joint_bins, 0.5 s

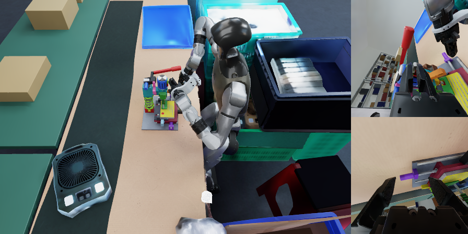R joints -73 -91 107 -52 -56 13 43, 198 -151 61, 43 13 -89, 12 97 20, 69. L joints -32 39 -21 -33 7 -3 -46, 236 -41 217, 25 -95 -16, -48 3 -88, 6. Camera 260 737 948, -3 -61 -79, -100 5 0

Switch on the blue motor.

128 128 128 128 128 128 128 217 131 131 131 127 125 125 129 58
